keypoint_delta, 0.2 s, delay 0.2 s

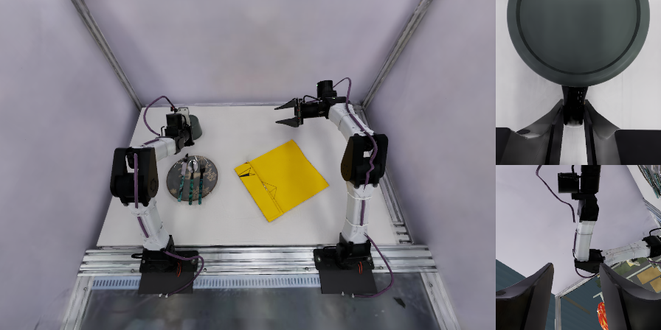R 104 629 588, -97 23 9, 12 78 -62, 45. L -285 815 624, -2 64 76, 100 0 2, 18. Camera 855, -2 86 51, 100 2 0

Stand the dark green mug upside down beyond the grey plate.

R500499501501503496500496502 L501495497531500501467500499
